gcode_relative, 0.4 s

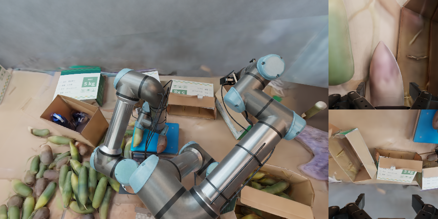R 377 -267 629, 50 1 -86, -2 100 0, 88. L 568 210 36, 45 15 -88, 84 27 47, 84. Camera -160 30 1272, 51 3 -86, 4 -100 -1

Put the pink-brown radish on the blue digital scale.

T1 G91 G1 X0.0 Y0.0 Z0.0 A0.0 B0.0 C0.0 S87.6
T2 G91 G1 X1.4 Y0.5 Z-3.8 A0.0 B0.0 C0.0 S83.6
